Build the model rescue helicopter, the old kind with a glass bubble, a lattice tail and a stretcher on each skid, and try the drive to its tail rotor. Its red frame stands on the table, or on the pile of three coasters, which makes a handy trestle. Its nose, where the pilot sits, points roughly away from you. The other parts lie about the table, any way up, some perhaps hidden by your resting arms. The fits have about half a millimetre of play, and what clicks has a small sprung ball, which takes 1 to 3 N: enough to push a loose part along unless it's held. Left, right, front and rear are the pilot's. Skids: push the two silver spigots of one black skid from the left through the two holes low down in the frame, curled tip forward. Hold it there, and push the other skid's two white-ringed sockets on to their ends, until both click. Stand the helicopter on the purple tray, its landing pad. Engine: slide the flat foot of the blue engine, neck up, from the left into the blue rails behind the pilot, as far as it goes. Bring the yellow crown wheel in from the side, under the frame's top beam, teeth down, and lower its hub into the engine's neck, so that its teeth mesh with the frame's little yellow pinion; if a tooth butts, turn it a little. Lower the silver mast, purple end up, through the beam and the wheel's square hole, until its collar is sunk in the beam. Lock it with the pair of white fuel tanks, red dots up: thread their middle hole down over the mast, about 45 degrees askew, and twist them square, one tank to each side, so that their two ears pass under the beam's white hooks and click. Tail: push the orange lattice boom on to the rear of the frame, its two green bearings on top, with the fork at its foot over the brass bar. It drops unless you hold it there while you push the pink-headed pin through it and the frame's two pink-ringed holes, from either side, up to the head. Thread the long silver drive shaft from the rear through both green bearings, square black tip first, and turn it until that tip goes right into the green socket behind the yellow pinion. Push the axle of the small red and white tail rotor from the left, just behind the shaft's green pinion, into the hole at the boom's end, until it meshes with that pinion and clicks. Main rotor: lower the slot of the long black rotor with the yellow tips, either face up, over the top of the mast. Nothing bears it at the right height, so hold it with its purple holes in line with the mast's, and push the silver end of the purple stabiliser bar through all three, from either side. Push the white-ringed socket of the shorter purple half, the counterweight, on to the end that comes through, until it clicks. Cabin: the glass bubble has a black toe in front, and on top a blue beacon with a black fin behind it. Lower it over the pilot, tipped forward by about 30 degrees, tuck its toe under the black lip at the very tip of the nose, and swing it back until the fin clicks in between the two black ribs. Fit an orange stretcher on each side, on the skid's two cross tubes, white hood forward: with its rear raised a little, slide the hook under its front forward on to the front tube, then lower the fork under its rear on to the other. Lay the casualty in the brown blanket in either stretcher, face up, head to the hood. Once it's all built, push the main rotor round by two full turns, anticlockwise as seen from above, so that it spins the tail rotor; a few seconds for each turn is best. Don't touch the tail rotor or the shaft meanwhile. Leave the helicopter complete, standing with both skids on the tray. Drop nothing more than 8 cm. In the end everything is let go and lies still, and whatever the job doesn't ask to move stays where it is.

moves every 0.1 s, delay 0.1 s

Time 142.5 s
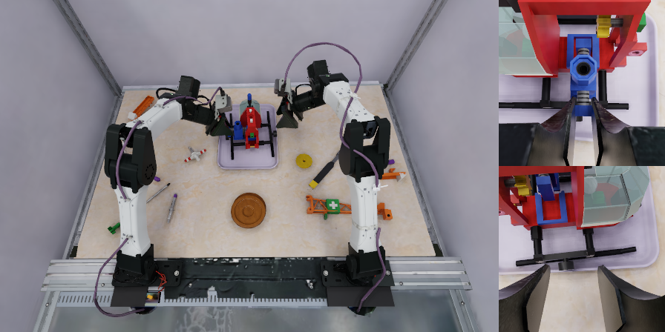C560 R516689406415553503501496600054 L477693396587550507507500400016

R499509484494491505500
R496509484493495505500
R494509489494497505500
R494511492495498505500
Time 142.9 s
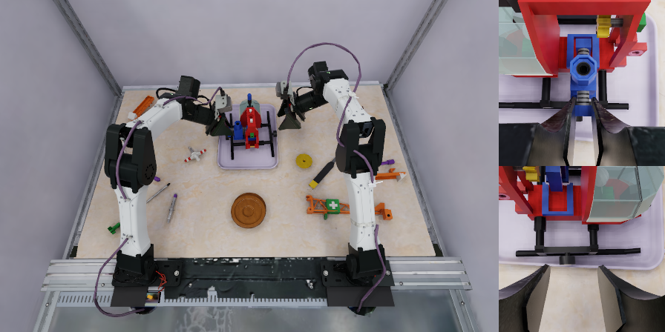C560 R517691404415553498496496600054 L477693396587550507507500400016

R493513492495498504500
R494513492494498504500
R494509493495498504500
R495508494495498504500
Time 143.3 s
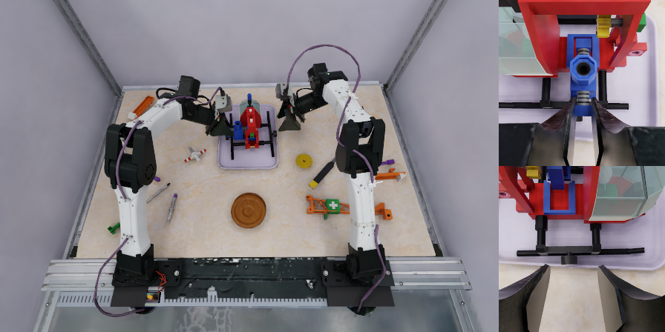C560 R517692404415553498496497600054 L477693396587550507507500400016

R495507494496498504500
R496507494496499504500
R496505495496499505500
R496505494496499504500
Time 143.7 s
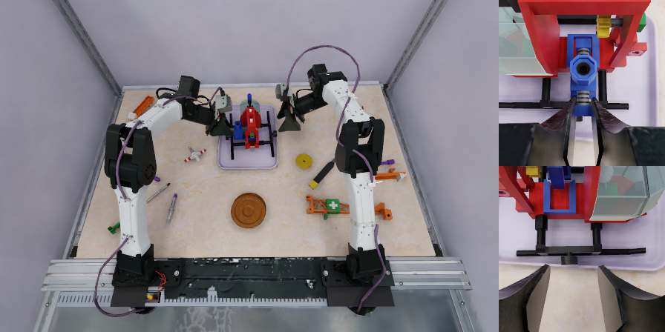C560 R517693404415552497495498600054 L477693396587550507507500400016

R497505495496499503500
R498504496497499502500
R499502498
R500499498
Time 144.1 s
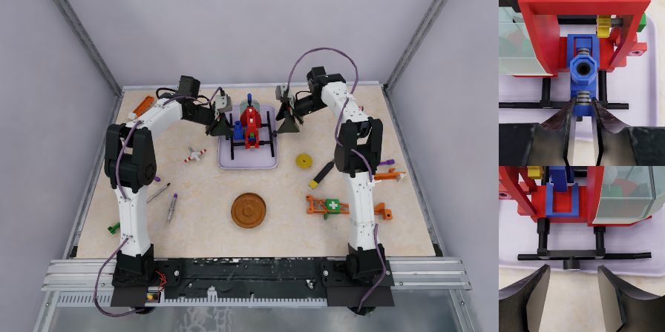C560 R516695403413549495494500600054 L477693396587550507507500400016

R500497499
R501497500
R501497500
R500497501
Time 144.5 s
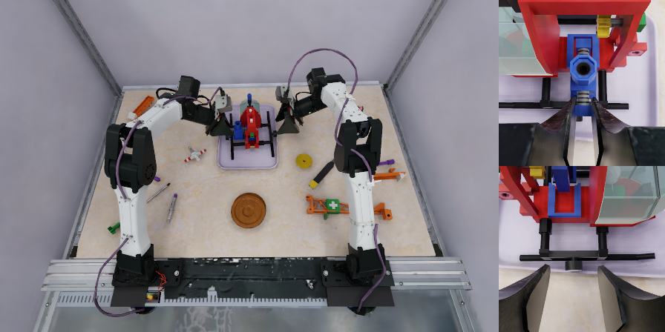C560 R516695402413549494494501600054 L477693396587550507507500400016

R500497501
R500497502
R501497502
R500497502
R499503502
R498509501
R498513501
R498518500
R498517499
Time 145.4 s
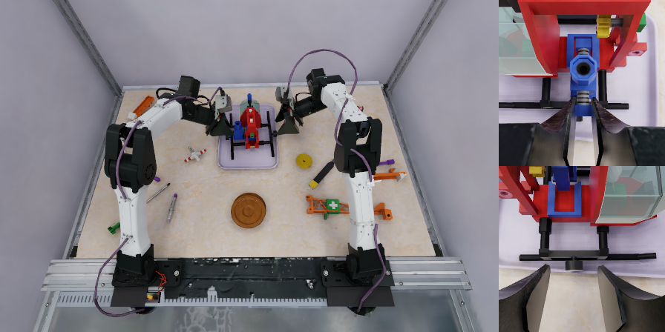C560 R516696402413549494494501600054 L477693396587550507507500400016

R497516500
R496515500
R495515499
R495516498
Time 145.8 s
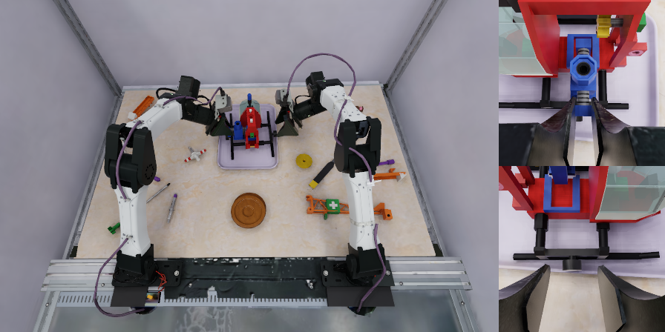C560 R516699403413549495494500600054 L477693396587550507507500400016

R494517497
R494516497
R494518496
R495516496
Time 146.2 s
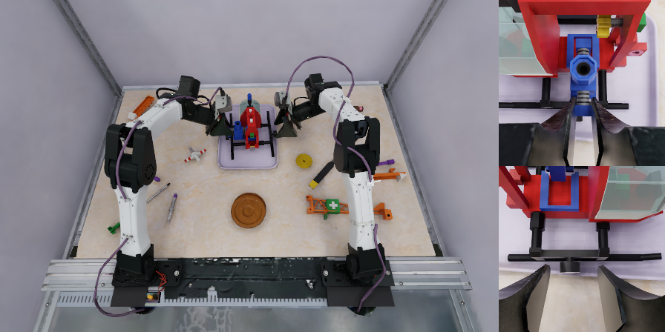C560 R515702403413549495494499600054 L477693396587550507507500400016

R496513496
R497511497
R497511496497501498500
R498511495497501498500
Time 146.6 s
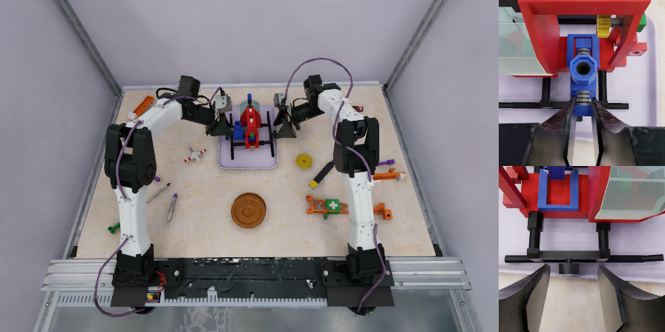C560 R514703403413548495494498600054 L477693396587550507507500400016

R498511495497501498500
R498509496
R499503499
R501501502
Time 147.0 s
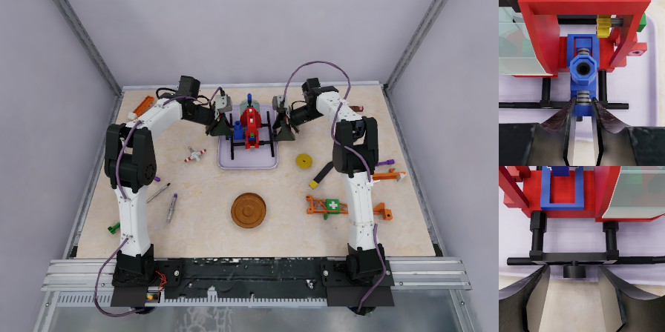C560 R513705402413549494494501600054 L477693397587550507507500400016

R502501501
R502500501
R502500501
R502499500
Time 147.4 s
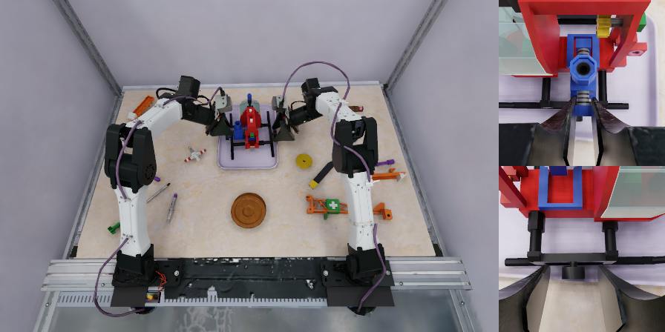C560 R513706402413549495495501600054 L477693397587550507507500400016

R501498500
R501498500
R501497500
R501497500
R500497500500500501460
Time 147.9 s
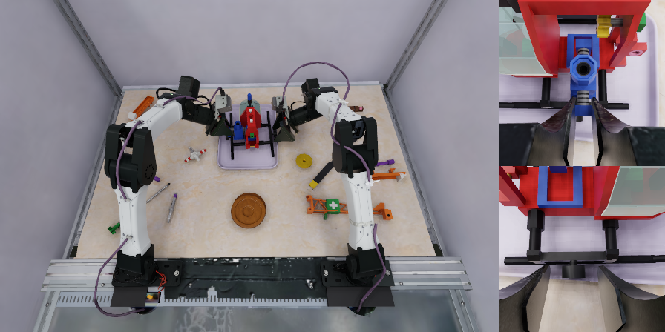C560 R514706402414550495495501600054 L477693397587550507507500400016

R500497500500500501460
R500497500500500501460
R500497501501500501478
R500497501501500501478
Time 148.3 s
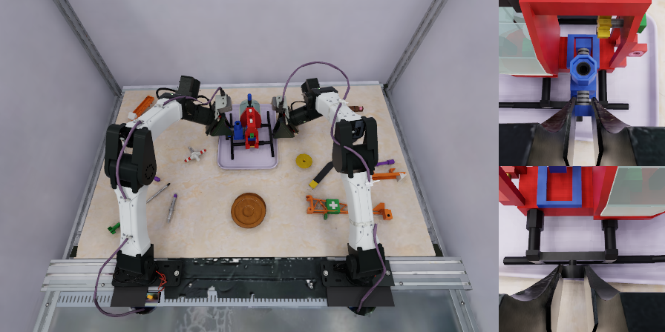C560 R514706402414550495495501600024 L477693397587550507507500400016

R500497501501500501477
R500497500
R499497499
R499497499
R499497499
R500497500
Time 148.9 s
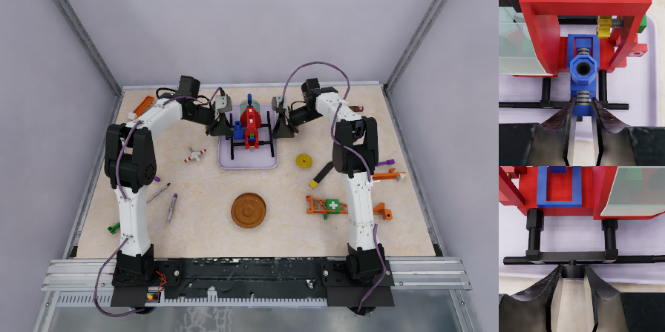C560 R514706402414550495495501600024 L477693397587550507507500400016

R499498500
R499497500
R499497500
R500497501
R500498501
R499497501
R499498501
R499498501
R499497500 L496500500
R499497500500500500490 L491500500500501500490
R496497499 L489500500
R494497498500501500490 L488500499500503500490
R493496497500502500490 L491499498500504500490
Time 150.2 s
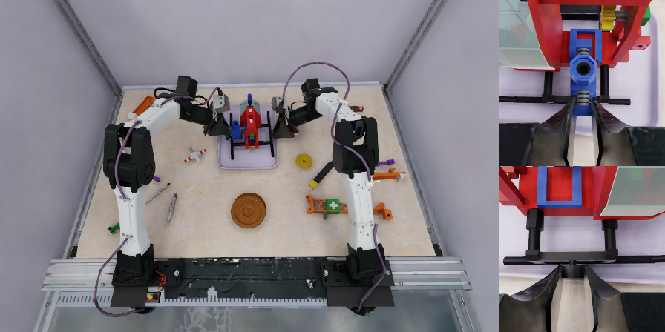C560 R514706402414550495495501600024 L474694397586550507508500400016

R491497496500503499490 L494498497500505499490
R488496496500503499490 L495496497501505498490
R486496497500503499490 L494495496500505498490
R484497496500503499490 L495495497500505498490
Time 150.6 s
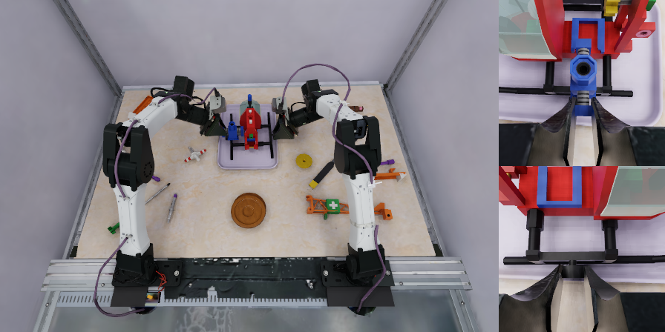C560 R513706400413550497498501600024 L471695397586551506506501400016

R483498496500503499490 L497495497500505497490
R484498497 L500495496500504497490
R486499499 L502495495499503497490
R488500500 L504495496499503497490
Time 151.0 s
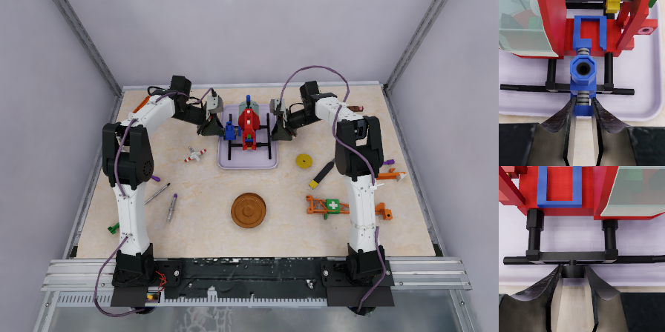C560 R512706399414550499500501600024 L469695397586551505505502400016

R490500500 L504495496499503497490
R491499500 L504495496499503497490
R491499500 L504495497499502498490
R491499500 L503495498
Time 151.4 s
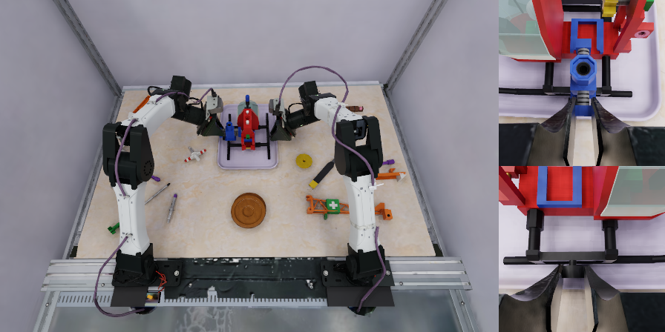C560 R511706399414550499500501600024 L469695397586551503503501400016

R492499500 L502496499
R495499500 L502498500
hold
hold
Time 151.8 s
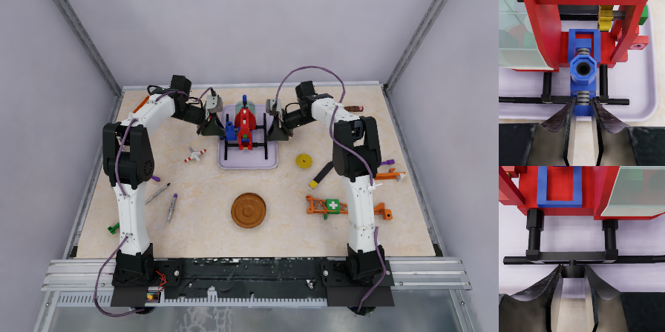C560 R508706399414551499500501600024 L470694396587549502502500400016

R502500500
R502500500
hold
R502500500
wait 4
L502500500
L505500499500501500490
L505500499
L506500499
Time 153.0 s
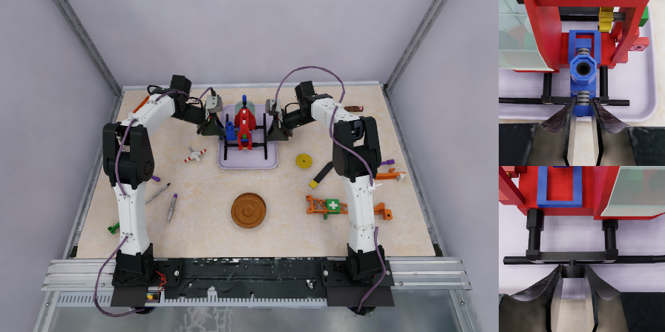C560 R508706399414551500500501600024 L470694397587549502502500400016

L507500498
L508500498
L510500497499502500490
L509500498
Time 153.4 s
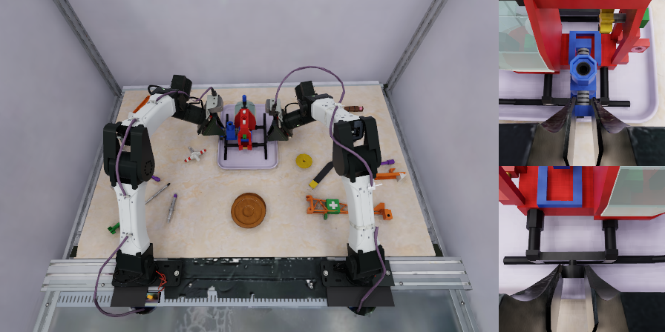C560 R508706399414551500500501600024 L470694396587549502502500400016

L507500498
L504501496
L504501495
L504501495
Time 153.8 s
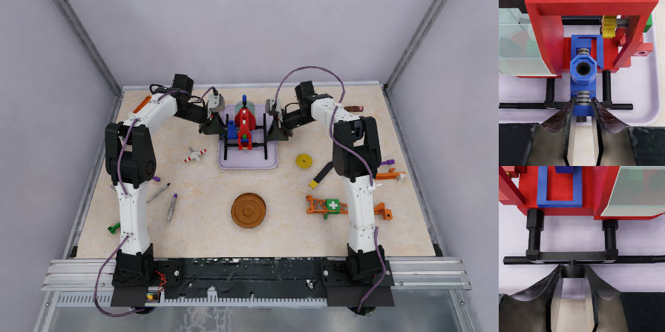C560 R508706399414551500500501600024 L471693397587549502501501400016

L504500495
L503501495
L503500496
L502500497
L502500498
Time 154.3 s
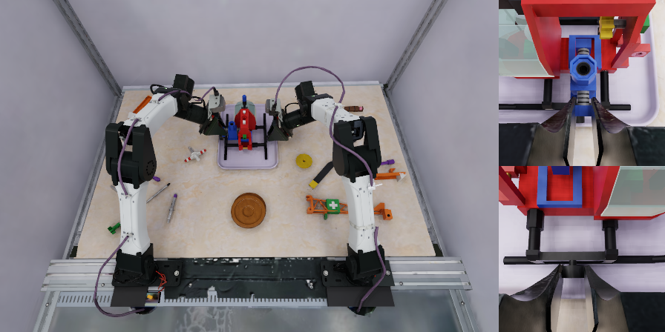C560 R508706399414551500500501600024 L472694397587549501501500400016

L502500498
hold
hold
hold
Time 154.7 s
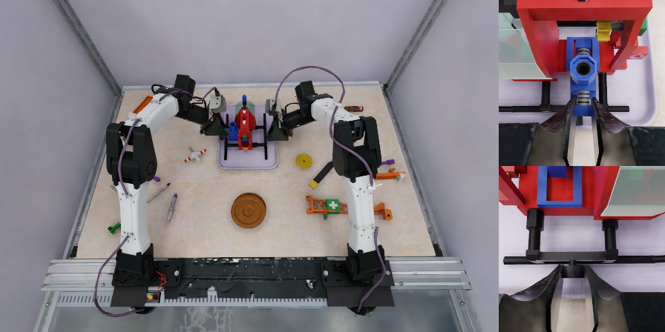C560 R508706399414551499500501600024 L472694396587549500500500400016

L499501500
L499502500
L500503500
L500503499
L502503499
L503503499
L504503500
L505503500
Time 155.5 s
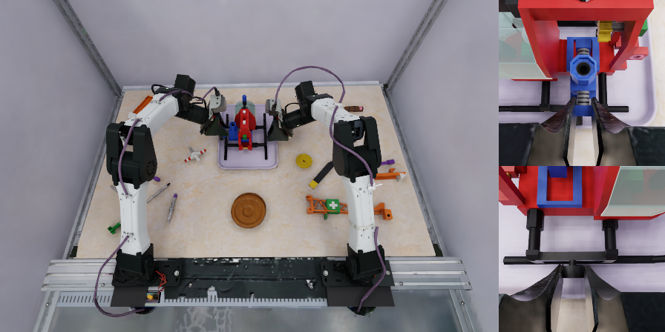C560 R508706399414551499500501600024 L473694396587549500501499400016

L506502500
L507502500
L507502500
L507502500
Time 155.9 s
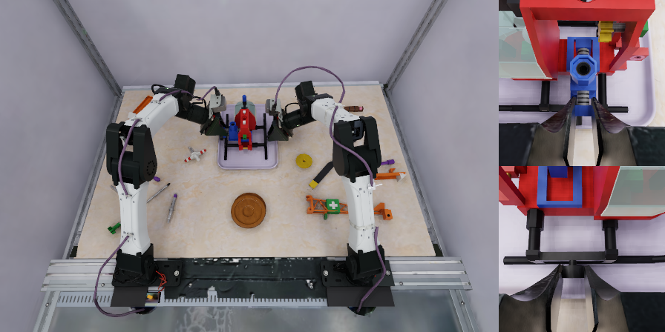C560 R508706399414551499500501600024 L473694396587549500502498400016

L507502500
L507502500
L506502500
L505502500
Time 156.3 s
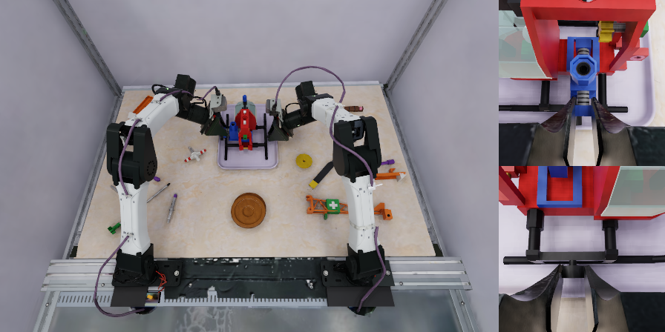C560 R509706399414551499500501600024 L473694396587549500502498400016

L504502500
R498499501 L503501500
R498499501 L497500500
R498499501 L491500500498497500490
